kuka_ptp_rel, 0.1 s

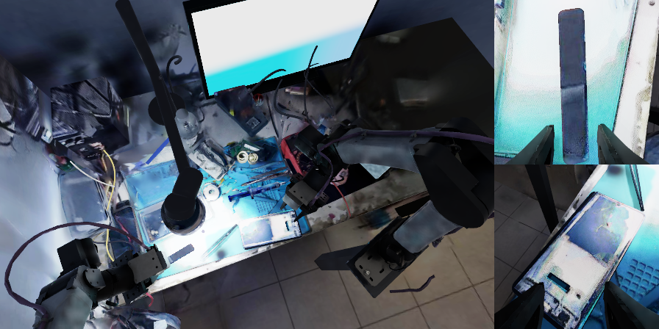R joints 3 102 48 -45 -52 -101, 230 -165 58, -14 78 -61, 99 17 -1, 40. L joints -5 115 70 -46 30 93, 332 192 25, -7 -50 -86, -99 14 0, 29. Camera 183 14 762, 29 -22 -93, -61 -80 0

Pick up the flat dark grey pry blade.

R: GRIP(39.6)
L: PTP_REL {A1 -0.02, A2 0.12, A3 -0.30, A4 0.44, A5 -0.33, A6 -0.05}
L: GRIP(30.0)
